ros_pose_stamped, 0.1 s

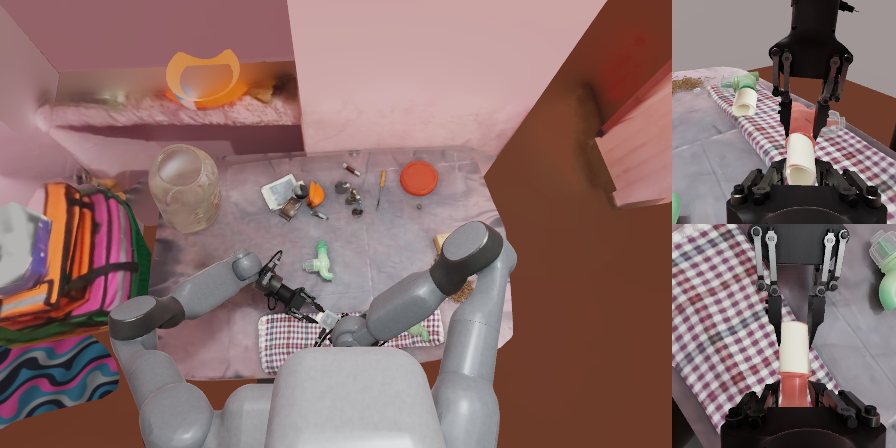R 255 -32 33, 19 12 -98, 86 -50 11, 33. L 282 11 34, -45 -79 -41, -87 49 0, 33. Camera 76 -20 1355, 36 -1 -93, -1 -100 1
right_pose: {position: {x: 0.2550, y: -0.0320, z: 0.0328}, orientation: {x: -0.859, y: -0.500, z: -0.111, w: 0.002}}
right_gripper: {position: 0.0335}
left_pose: {position: {x: 0.2819, y: 0.0114, z: 0.0336}, orientation: {x: 0.423, y: -0.727, z: 0.273, w: 0.467}}
left_gripper: {position: 0.0331}

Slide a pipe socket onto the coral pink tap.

right_pose: {position: {x: 0.2560, y: -0.0309, z: 0.0335}, orientation: {x: -0.859, y: -0.500, z: -0.111, w: 0.002}}
right_gripper: {position: 0.0515}
left_pose: {position: {x: 0.2825, y: 0.0121, z: 0.0327}, orientation: {x: 0.423, y: -0.728, z: 0.271, w: 0.466}}
left_gripper: {position: 0.0578}
